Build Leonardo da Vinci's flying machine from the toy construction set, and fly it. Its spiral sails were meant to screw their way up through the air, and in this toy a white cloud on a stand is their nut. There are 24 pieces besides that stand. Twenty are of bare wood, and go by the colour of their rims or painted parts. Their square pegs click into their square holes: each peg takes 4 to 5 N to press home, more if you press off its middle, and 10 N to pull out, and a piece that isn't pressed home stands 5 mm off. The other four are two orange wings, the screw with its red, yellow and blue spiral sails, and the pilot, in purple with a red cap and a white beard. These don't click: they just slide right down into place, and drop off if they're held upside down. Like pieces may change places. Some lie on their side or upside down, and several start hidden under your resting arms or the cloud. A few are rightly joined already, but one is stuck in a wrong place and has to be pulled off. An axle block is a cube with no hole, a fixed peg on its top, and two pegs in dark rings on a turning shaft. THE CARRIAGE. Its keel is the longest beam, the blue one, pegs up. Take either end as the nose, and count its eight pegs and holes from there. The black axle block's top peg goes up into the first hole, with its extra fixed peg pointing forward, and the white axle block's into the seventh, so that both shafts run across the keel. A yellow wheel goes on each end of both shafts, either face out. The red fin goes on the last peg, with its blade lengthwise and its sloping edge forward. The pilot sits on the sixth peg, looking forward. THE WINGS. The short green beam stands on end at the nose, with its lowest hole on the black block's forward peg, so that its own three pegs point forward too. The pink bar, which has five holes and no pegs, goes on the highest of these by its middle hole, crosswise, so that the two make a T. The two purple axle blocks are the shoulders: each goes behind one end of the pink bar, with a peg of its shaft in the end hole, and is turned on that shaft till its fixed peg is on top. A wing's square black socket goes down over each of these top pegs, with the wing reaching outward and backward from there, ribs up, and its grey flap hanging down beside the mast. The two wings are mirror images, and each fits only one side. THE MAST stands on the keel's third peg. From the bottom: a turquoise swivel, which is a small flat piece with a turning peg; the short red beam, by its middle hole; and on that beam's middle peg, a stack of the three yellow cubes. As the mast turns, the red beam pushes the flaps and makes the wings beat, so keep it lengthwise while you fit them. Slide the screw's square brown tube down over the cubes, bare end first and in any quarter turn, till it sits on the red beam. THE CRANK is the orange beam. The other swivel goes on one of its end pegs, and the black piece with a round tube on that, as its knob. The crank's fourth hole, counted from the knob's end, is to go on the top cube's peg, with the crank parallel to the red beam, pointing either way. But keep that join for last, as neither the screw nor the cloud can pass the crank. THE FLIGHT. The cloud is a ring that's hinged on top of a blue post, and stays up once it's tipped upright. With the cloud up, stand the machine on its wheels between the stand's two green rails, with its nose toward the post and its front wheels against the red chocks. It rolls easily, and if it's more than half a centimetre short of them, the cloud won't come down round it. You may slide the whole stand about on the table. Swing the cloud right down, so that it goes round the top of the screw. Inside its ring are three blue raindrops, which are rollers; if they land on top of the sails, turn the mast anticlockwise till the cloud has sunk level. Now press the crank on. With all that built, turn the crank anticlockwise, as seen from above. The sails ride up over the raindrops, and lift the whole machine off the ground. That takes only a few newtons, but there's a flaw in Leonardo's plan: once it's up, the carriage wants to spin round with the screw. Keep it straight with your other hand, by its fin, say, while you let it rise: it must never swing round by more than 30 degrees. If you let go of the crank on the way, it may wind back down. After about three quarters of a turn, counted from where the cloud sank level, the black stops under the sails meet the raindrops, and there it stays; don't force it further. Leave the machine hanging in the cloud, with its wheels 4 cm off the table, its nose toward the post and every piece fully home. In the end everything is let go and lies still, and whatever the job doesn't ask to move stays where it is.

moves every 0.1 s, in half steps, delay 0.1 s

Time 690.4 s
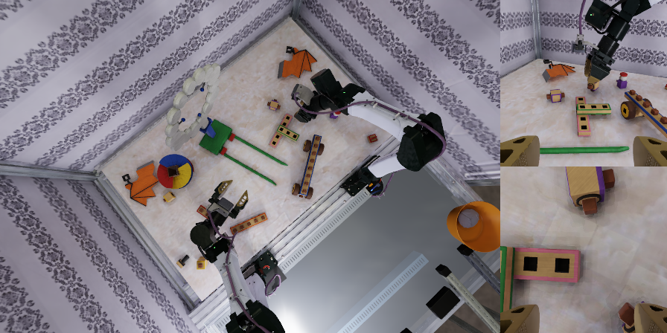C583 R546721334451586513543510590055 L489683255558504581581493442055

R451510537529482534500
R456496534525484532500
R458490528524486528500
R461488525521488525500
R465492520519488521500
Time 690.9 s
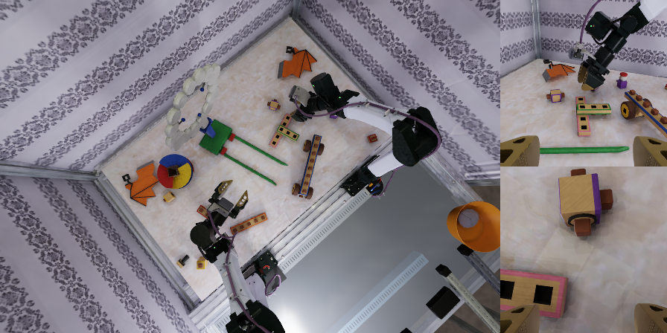C583 R542727338441579517536506593055 L489683255558504581581493442055

R467496517517488520500
R470498517517490520500
R472498515516490518500
R473492514514490517500
R474486512513492516500
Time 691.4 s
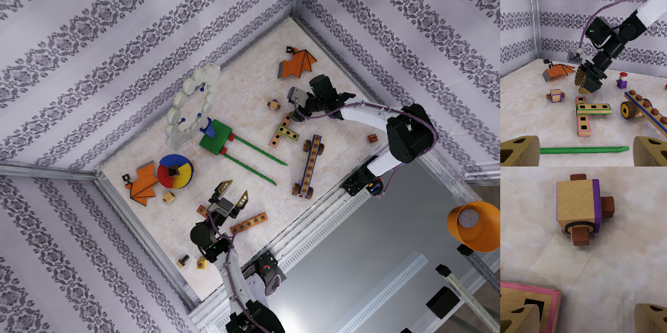C583 R540730339438576518533504594055 L489683255558504581581493442055

R478482510513492516500
R479482509510494516500
R481484507508494515500
R481482507510494513500
R481484507510494513500
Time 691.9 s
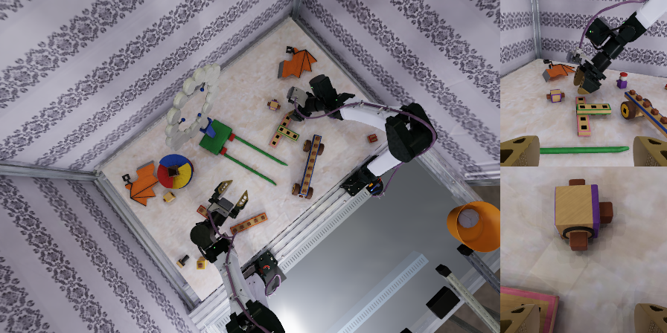C583 R539730340437575519532503595055 L489683255558504581581493442055

R481484507510494513500
R481484507510494513500
R482484506508494512500
R482484506508494512500
R484486507508494512500
R484486507507496511500
R485488506508496509500
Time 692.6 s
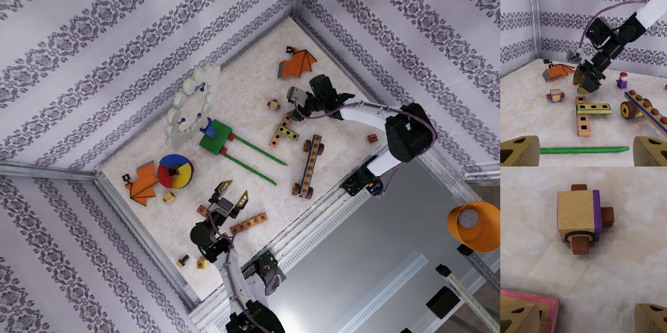C583 R539729340436574519531503595055 L489683255558504581581493442055

R486488507508496509500
R486488507508496509500
R486488507508496509500
R486488507508496509500
R486488507508496509500
R488488505506498508500
R491490505505498507500
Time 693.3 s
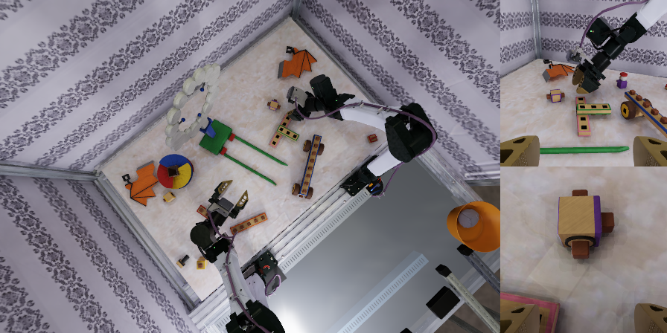C583 R538729340433572520530502595055 L489683255558504581581493442055

R493494502
R496496502
R497498500
hold
R481508497500500500485
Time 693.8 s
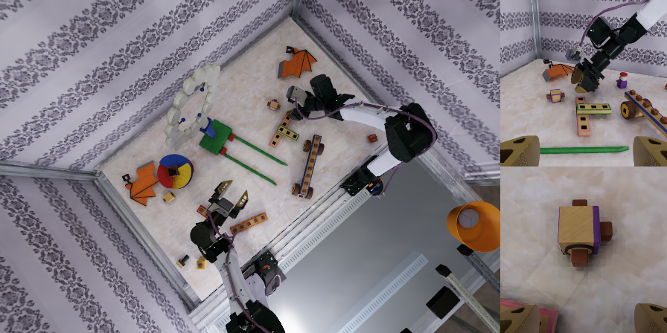C583 R537728341432571520530501595055 L489683255558504581581493442055

R469514497500500500485
R461518496500500500491
R457514501
R458502509505504504500
R466502516503506503500
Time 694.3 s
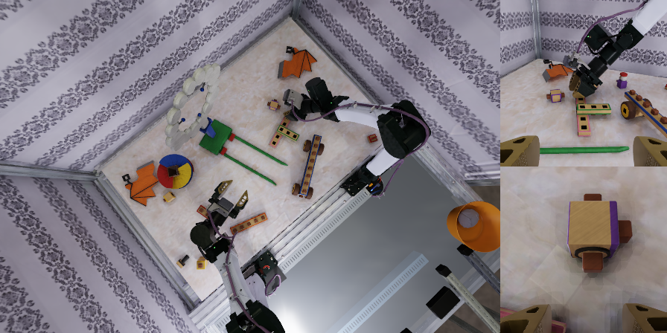C583 R534733339432571518527502596041 L489683255558504581581493442055

R472502518502508501500
R477500515503508500500
R477502512503506500500
R478504510501506498500
R475508511501506498500
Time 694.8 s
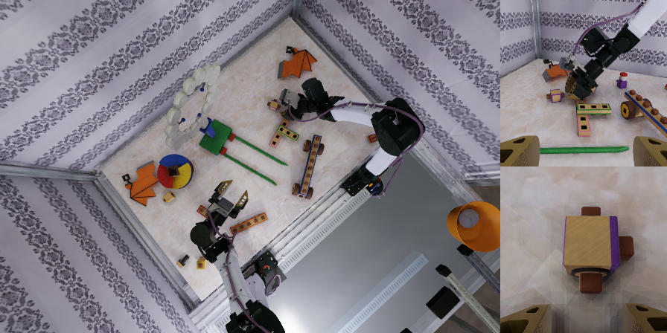C583 R531734341431570519528501596041 L489683255558504581581493442055

R481508507500506497500
R485506506500506497500
R489504504498506496500
R490504502498506496500
R490504502498506496500
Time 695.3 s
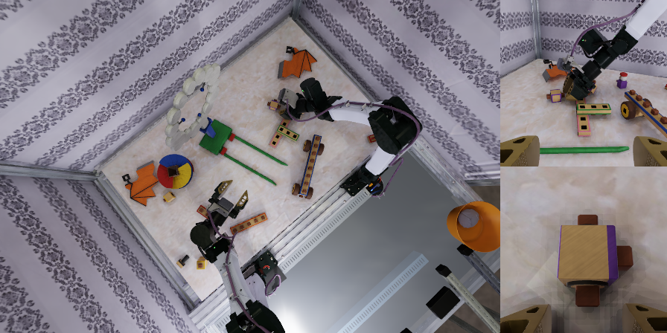C583 R530735342430569519528502596041 L489683255558504581581493442055

R490504502498504496500
R490504502500504497500
R490504502500504497500
R490504502500504497500
R490504502498504496500
R490504502498504496500
R492502501500504494500
R494502500
R494502500
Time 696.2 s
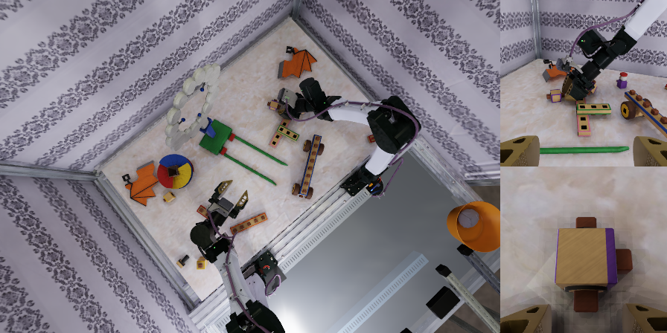C583 R529735342431569520529502596041 L489683255558504581581493442055

R496502499
R496502499
R496502499
R496500499
R496502499
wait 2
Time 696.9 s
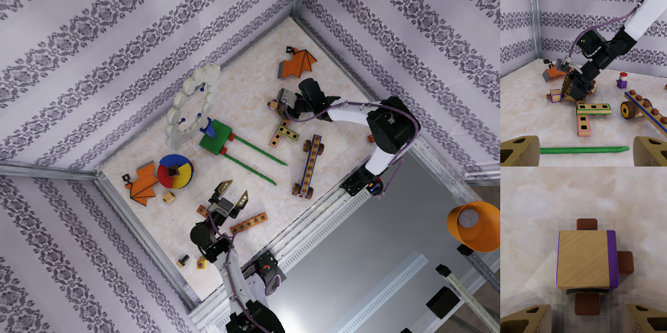C583 R529735342431570520529501596041 L489683255558504581581493442055

hold
R497500500497502497460
R498500499498502499460
R500498500498502499484
R500498500500502500488
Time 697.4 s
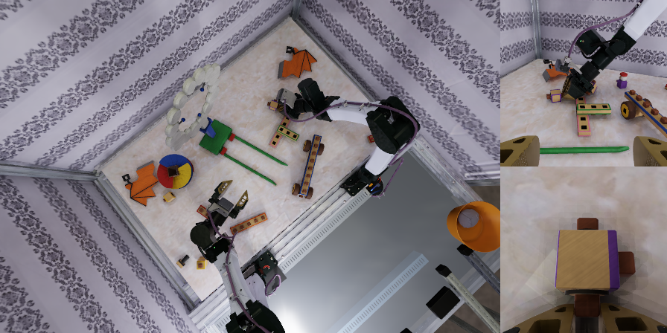C583 R528735342432570520530501596013 L489683255558504581581493442055

R500498500500502500488
R500498500500502500488
R500480500
R500460500
R503452500507496488490
R503444497514492478490
R505436497521486468490
R507432498527480465490
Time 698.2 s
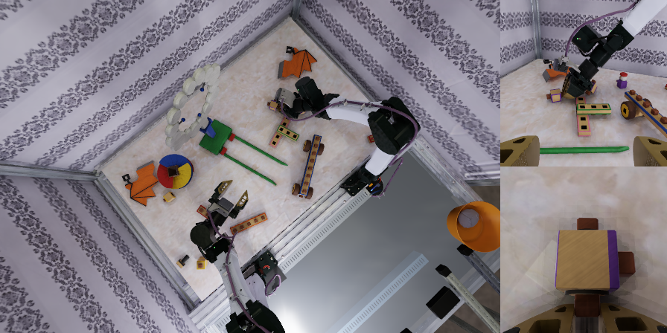C583 R528734342438576520529499596013 L489683255558504581581493442055

R513434497529478462490
R519442495529476459490
R522446492528474458490
R525444492526472459490
R524444494526472459490
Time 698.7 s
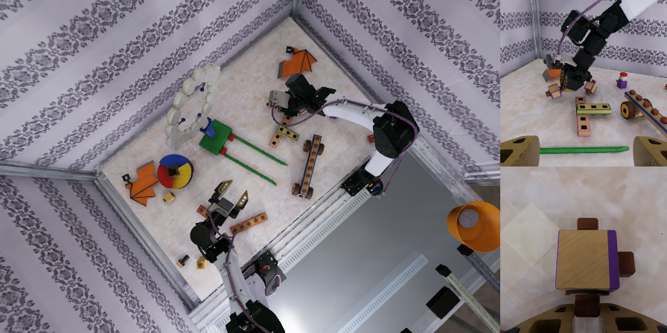C583 R528727341454586523514481597013 L489683255558504581581493442055

R526446493525472458490
R525450492525470458490
R528456492523470457490
R530464489520468454490
R532468490519468453490
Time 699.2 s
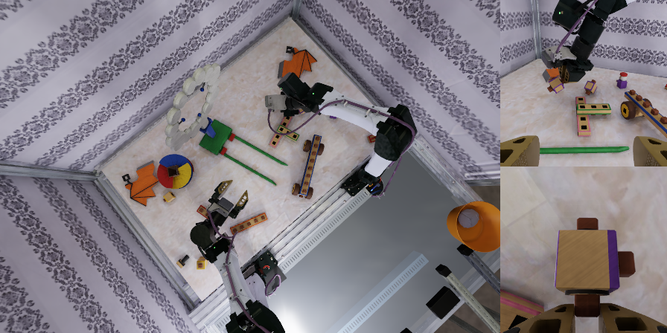C583 R529719340470591529491467594013 L489683255558504581581493442055

R532474490516468453490
R535482490514468449490
R536486488514468449490
R536484488514468449490
R537482487513466451490
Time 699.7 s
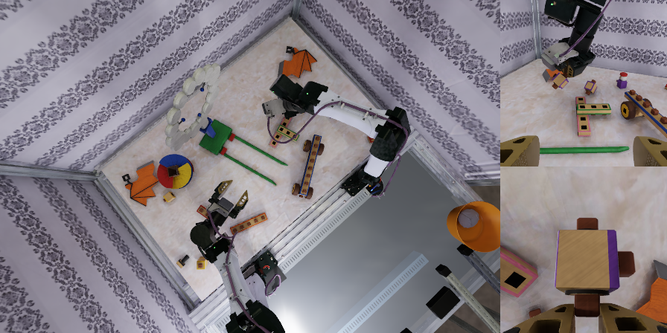C583 R531714338487593535466463586013 L489683255558504581581493442055

R536480488511466449490
R537482487511466449490
R537484487512466448490
R541488485512466448490
R543490486511466447490
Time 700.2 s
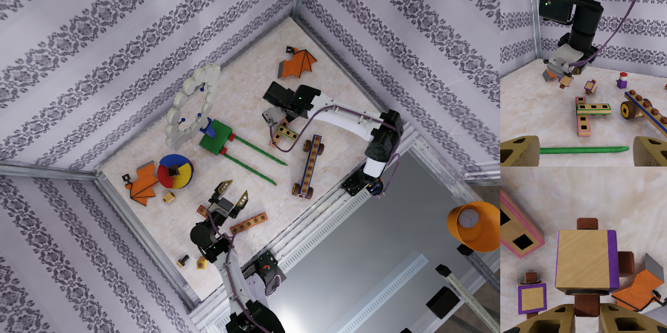C583 R533711335504591542439469573013 L489683255558504581581493442055

R542498488510466448490
R539502491511464449490
R535508493510464448490
R536514494511466447490
R537518497507474454490
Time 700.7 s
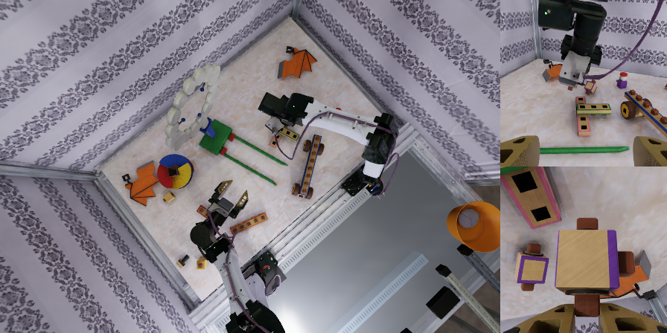C583 R535710333513586549422478559013 L489683255558504581581493442055

R537520497504482461490
R535518498503486469490
R535520498502488470490
R532524496501490474490
R527524496500492479490
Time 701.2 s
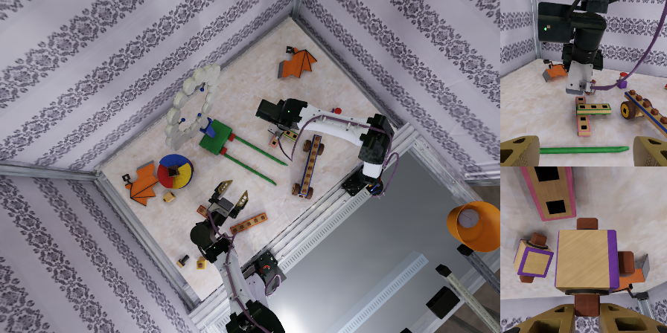C583 R537713333521582553414489551013 L489683255558504581581493442055

R523518498501494483490
R518512500502496486490
R517508501500496487490
R518508500500496487490
R518506500502496488490
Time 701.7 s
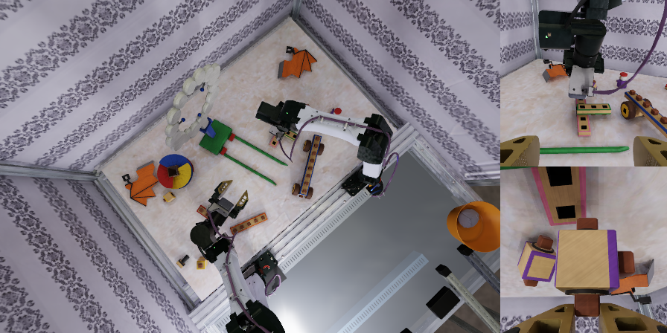C583 R537715333522582553414491550013 L489683255558504581581493442055

R517506501502496488490
R518506500500496487490
R518506500500496487490
R518504500500496487490
R518504500500496487490
R518504500500496487490
R518504500500496487490
R518504500500496487490
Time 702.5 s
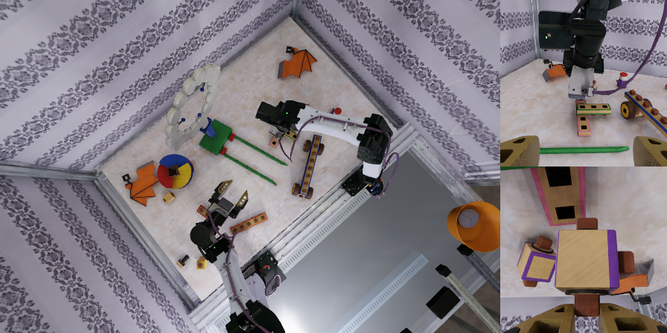C583 R537715333522581554414491550013 L489683255558504581581493442055

R517506499499496489490
R515506497499498492490
R513504497498498493490
R510502498
R508500499
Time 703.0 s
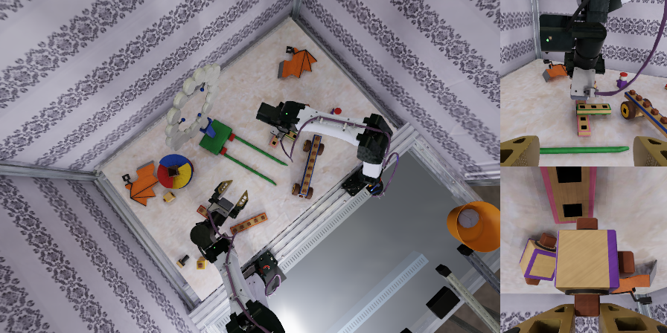C583 R538716333524581554413493548013 L489683255558504581581493442055

R508500499
R508500499
R508500499
R508500499
R508500499
R507500498
R507500498
R507500498
R506500500
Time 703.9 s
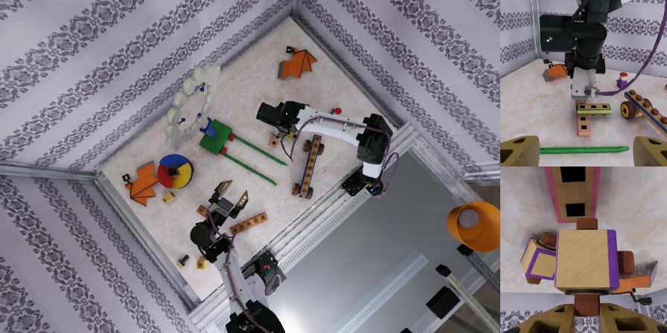C583 R539716333524580554412494548013 L489683255558504581581493442055

R506500500
R503500500
R503500500
R503500500
R506504502
R509510505500502500490
R508512506
R504510508
R495508509503502505490
R492506509503502505490
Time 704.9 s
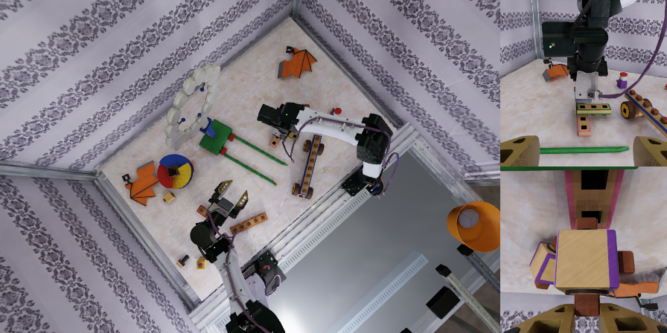C583 R541718332527580553412498548013 L489683255558504581581493442055

R491502511503502505490
R491502511503502505490
R489502509502502507490
R489500509504502508490
R489500509504502508490
R489500509502502507490
R492500509502502507490
R492500509502502507490
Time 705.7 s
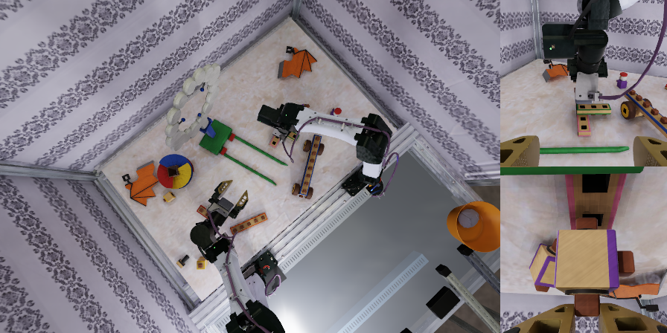C583 R541718332527580553412498548013 L489683255558504581581493442055

R492500509502502507490
R492500509502502507490
R492500509503502505490
R494500508503502505490
R495498506
R498500506
R498500506
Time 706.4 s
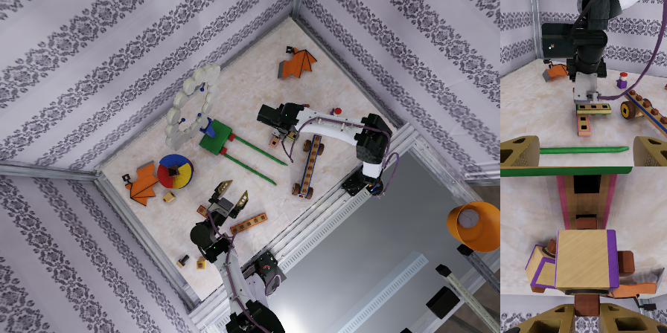C583 R540719333525580554412496548013 L489683255558504581581493442055

R498500506
R499500504
R499500504
R499498504
R499498504
R499500504
R499500504
R499500504
R499498504
R499500504
R499500504
R499498504
R499500504
R499500504
R499500504
R499500504
R500498506
R500500506
R500500503
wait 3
R500504500
R500506500498500499490
R501508498
R501510498
R503510497497500497490
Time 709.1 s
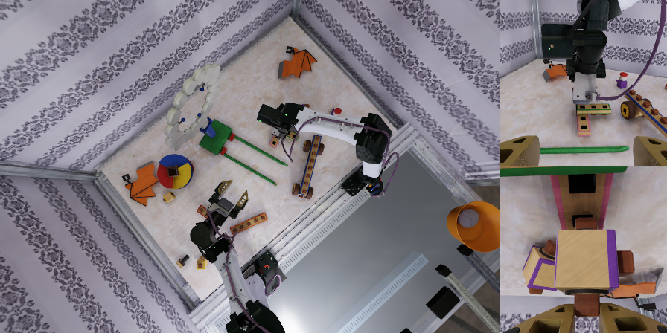C583 R540719333526580554412496548013 L489683255558504581581493442055

R503512497
R503510497
R501510496
R505510497495500496490
R510512498497500495490
R513512500497500495490
R517510501495500493490
R519508503497500495490
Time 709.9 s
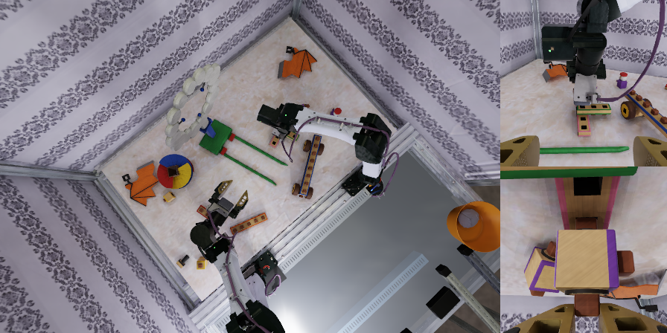C583 R541720333527580554412497548013 L489683255558504581581493442055

R517506501497500495490
R516504500497498495490
R517502501497498495490
R517502501497498495490
R518502500497500495490
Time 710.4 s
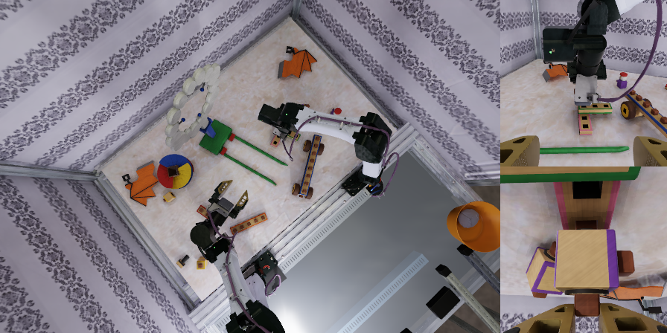C583 R542721334528580554412498548013 L489683255558504581581493442055

R517502499497500495490
R517502499
R517502499
R518502500497500495490
R518502500
R517502499
R517508496495500493490
R518516491494500492490
R519520490493500489490
R519524487493502489490
R517526483495502488490
R515530482494502485490
R514530480497502485490
R514530483499504483490
R510530482497504485490
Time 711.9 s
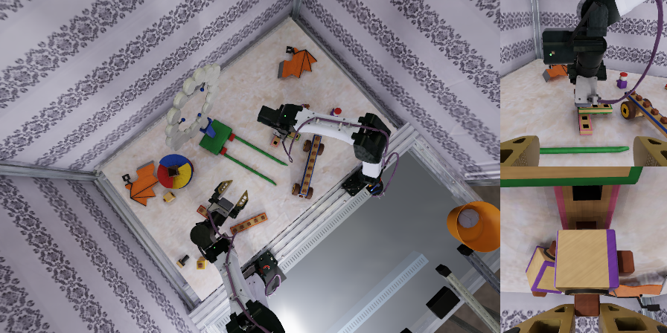C583 R541721333529578556412498548013 L489683255558504581581493442055

R508530481494504485490
R507528482495504488490
R504528483495504488490
R501528483492504491490
R499526483491504492490
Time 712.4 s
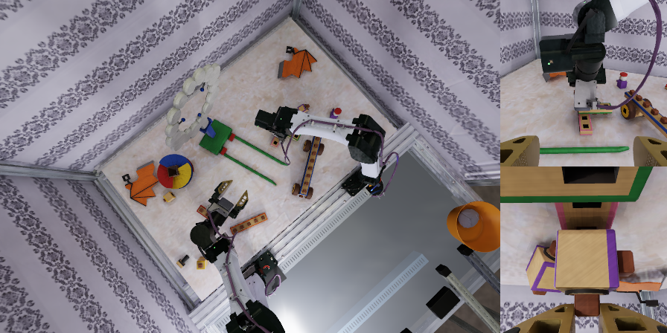C583 R541721333532574559412500548013 L489683255558504581581493442055

R500526484491504495490
R500526484491504495490
R501542477484506497490
R502560470480506496490
R502572463474506497490
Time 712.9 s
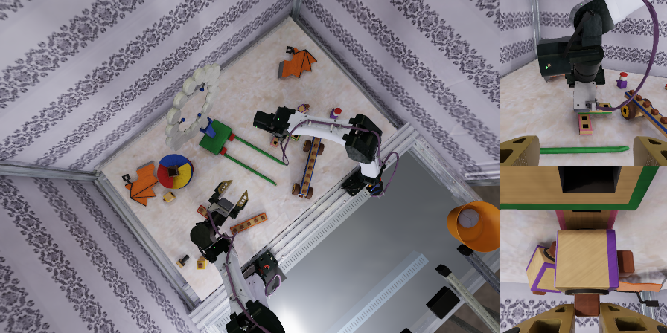C583 R540722333534573559412502548013 L489683255558504581581493442055

R503582459470506498490
R505580460470506498490
R505580460470506498490
R502554473480506499490
R502530486490504499490
R501514493496504499490
R500498500501502498490
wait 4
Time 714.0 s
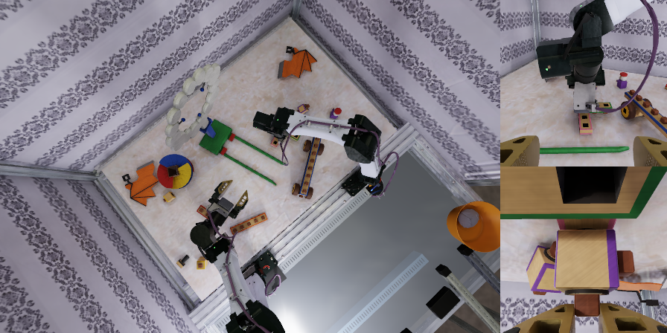C583 R540722333534573559413502548013 L489683255558504581581493442055

R500500497500502500534
R500500497500502500534
R501500498500500500525
R500496497
R500492497
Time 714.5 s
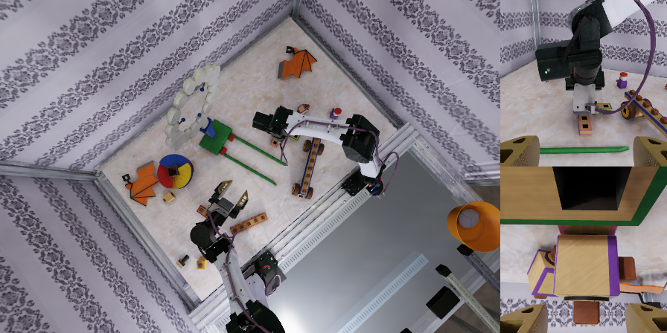C583 R541723333535573559413502549045 L489683255558504581581493442055

R500492497
R492480485
R486466473
R492460475499514510500
R499460476497524519500
R512470479495534525500
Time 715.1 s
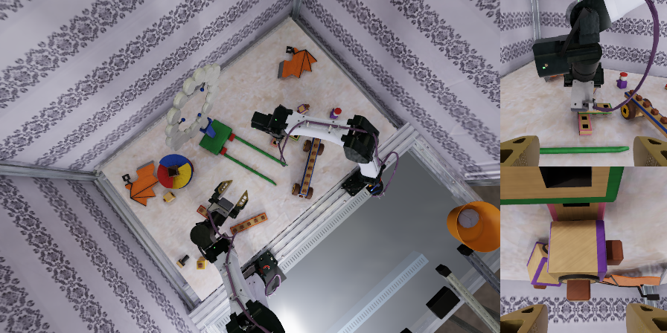C583 R539718332535573559416497554045 L489683255558504581581493442055

R521476481492540528500
R521476484491544529500
R522472490493546533500
R524472494493548533500
R525472492493548533500
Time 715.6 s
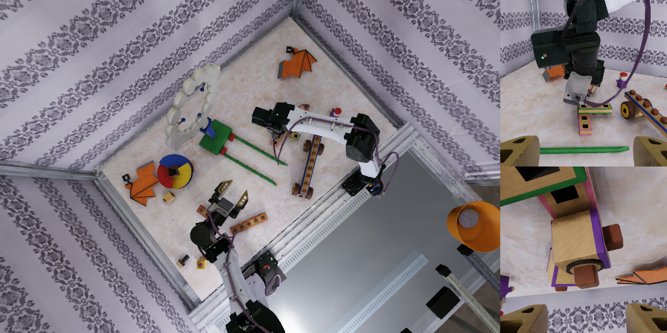C583 R542718331537579549432487572045 L489683255558504581581493442055

R522466492495550535500
R519464493496550536500
R519462493496550536500
R518460491497550534500
R516456493497550534500
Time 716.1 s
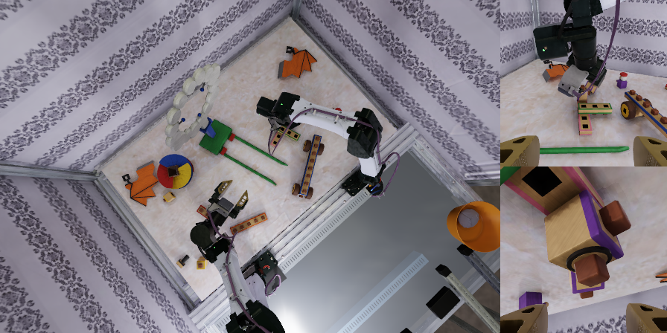C583 R546719332539584538456481588045 L489683255558504581581493442055

R515454494499550536500
R516454493497552534500
R516454493497552534500
R514454493497552534500
R512456492499552533500
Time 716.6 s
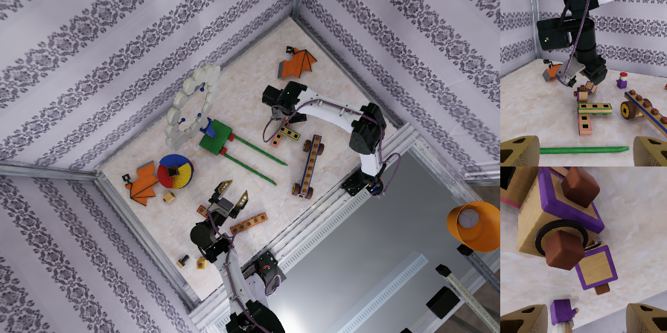C583 R550719334537590525491477597045 L489683255558504581581493442055

R511454493499554533500
R511454493500554531500
R511454493500554531500
R511456493500554531500
R509456492500554531500
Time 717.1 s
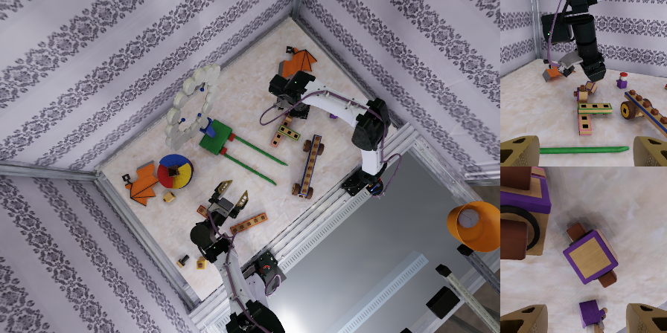C583 R553719335534593515521477595045 L489683255558504581581493442055

R509454492498554530500
R509456492498552530500
R508456494498552527500
R502456491501538524500
R501456490499538523500
